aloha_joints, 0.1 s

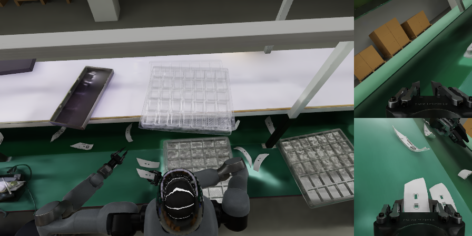R joints -18 70 -80 99 36 -22 30, 350 201 41, 47 70 -53, 87 -26 43, 48. L joints 64 -12 20 -89 -33 -32 -5, 514 343 138, 82 -51 -26, -57 -67 -49, 23. Camera -137 3 1429, 56 -2 -83, -6 -100 -2
[1.108, -0.202, 0.351, -1.561, -0.583, -0.554, -0.079, 0.23, -0.306, 1.227, -1.404, 1.730, 0.625, -0.386, 0.517, 0.47]

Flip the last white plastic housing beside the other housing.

[1.124, -0.209, 0.334, -1.559, -0.579, -0.553, -0.075, 0.23, -0.311, 1.230, -1.410, 1.715, 0.621, -0.365, 0.504, 0.67]
